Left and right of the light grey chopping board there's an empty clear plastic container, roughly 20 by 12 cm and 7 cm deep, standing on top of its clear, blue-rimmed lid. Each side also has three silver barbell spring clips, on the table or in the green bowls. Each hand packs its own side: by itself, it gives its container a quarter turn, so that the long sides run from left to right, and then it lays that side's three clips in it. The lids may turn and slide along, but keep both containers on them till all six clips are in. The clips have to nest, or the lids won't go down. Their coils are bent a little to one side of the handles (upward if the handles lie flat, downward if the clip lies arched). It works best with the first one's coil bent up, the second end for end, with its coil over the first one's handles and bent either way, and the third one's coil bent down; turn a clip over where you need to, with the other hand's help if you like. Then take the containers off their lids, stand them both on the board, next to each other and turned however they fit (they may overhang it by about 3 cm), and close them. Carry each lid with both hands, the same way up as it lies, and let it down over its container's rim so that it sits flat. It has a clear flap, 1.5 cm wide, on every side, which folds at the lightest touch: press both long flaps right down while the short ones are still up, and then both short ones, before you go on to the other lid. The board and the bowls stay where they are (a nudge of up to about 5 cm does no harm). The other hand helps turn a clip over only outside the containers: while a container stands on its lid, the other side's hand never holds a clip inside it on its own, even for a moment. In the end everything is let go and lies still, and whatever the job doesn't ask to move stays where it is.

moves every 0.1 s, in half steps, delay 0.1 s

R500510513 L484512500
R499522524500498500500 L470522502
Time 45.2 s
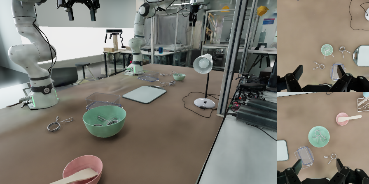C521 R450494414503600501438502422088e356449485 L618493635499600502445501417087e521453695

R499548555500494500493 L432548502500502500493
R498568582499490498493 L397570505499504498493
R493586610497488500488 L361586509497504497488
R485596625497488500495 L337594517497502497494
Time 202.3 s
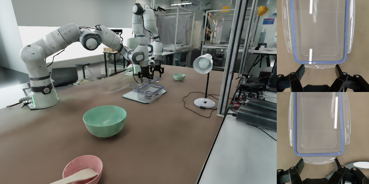C521 R517614605510598518586500450079e416510529 L546612654499600499414500551079e508449701

R502502496
R502502496
R502502496
R502502496
R502502496
R503502497
R507472499500500497490 L505474488498502494490
R514440501502500496490 L512446477495502491490
R514418501 L514424476498502491490
R510406502505500496490 L512406477499502490490
R505404506506500495490 L506404482505502491490
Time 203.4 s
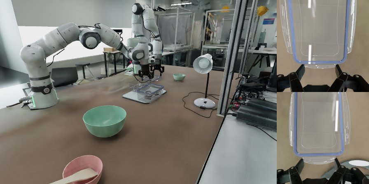C521 R519606604511598517587499450079e416507528 L547607653502600500414502550079e505449707

R502410509509500495490 L499408490509502489490
R498408510512500495490 L492422496515502490490
R498404510513502494490 L484432500521502490490
R492410491513502494490 L476450486525504492490
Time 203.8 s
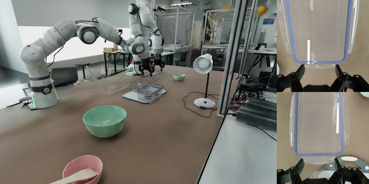C521 R519595604514597518587497450079e414500527 L548596653507600506413503550079e496448719

R487416472512502493490 L468464472527504495490
R480440449510504494490 L462478451524506498490
R472462429510504494490 L456488435523506499490
R465482415507506496490 L452500420520508502490
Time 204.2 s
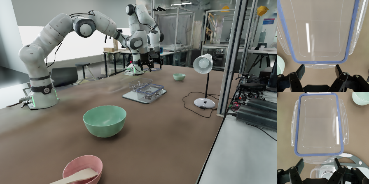C521 R517584601516596521586497450079e410489522 L545588649514598517414503550079e492448720

R460494406507506499490 L447512411517508504490
R455500399506506501490 L445522406515508508490
R451500395507506502490 L441528401512508511490
R450500393505508503490 L442528400510508512490
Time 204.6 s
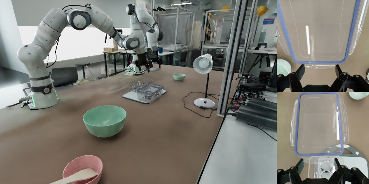C521 R512584591518596522586496449079e406480516 L541586640516597520414504551079e494448714

R450498393504508502490 L441528398509510511490
R448498395504508502490 L441528401509510511490
R447498396504506502490 L439528402509508511490
R447496396504506502490 L439528402509508511490
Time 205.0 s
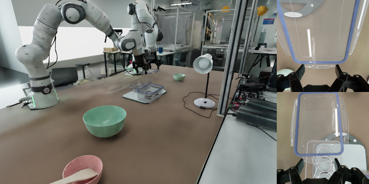C521 R506586576518596522585497447079e401472509 L536586624516597520415503553079e498448702

R446496394504506502490 L438528401509508511490
R446496394504506502490 L439528402509508511490
R444498396503506503490 L439530402508508509490
R442504397503506503490 L439526402508508509490
